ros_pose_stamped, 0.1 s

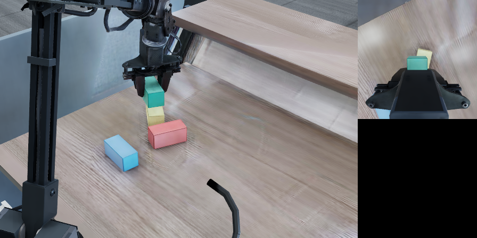R 323 210 77, 4 17 -98, 93 -38 -3, 29. Camera -119 -364 495, 55 62 -56, 75 -66 0
pose: {position: {x: 0.3231, y: 0.2097, z: 0.0765}, orientation: {x: -0.827, y: -0.555, z: -0.063, w: 0.060}}
gripper: {position: 0.0288}

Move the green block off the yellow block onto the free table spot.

pose: {position: {x: 0.3257, y: 0.2064, z: 0.0905}, orientation: {x: -0.829, y: -0.551, z: -0.076, w: 0.055}}
gripper: {position: 0.0000}
